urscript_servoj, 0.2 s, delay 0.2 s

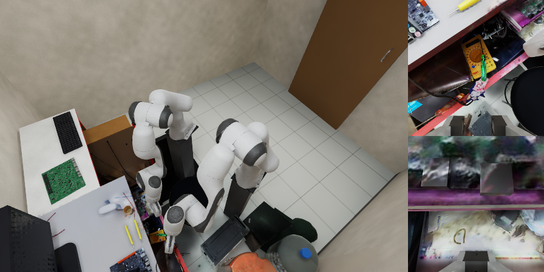R joints 27 43 -6 -121 -56 172 143, 504 -75 112, 25 -10 -96, -35 -94 0, 0. L joints -9 18 -4 -130 -7 159 95, 555 175 282, 15 -10 -98, -83 -56 -7, 24. Camera 624 441 1429, -46 -36 -81, -62 78 0
servoj([0.4697, 0.7459, -0.1073, -2.1126, -0.9709, 2.9977, 2.4928]) # right
rq_move(255) # right
servoj([-0.1648, 0.3210, -0.0616, -2.2750, -0.1267, 2.7689, 1.6592]) # left
rq_move(177) # left

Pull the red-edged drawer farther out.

servoj([0.5452, 0.7218, -0.1486, -2.1705, -1.0013, 3.0266, 2.5701]) # right
servoj([-0.1648, 0.3210, -0.0618, -2.2751, -0.1262, 2.7689, 1.6583]) # left
rq_move(172) # left
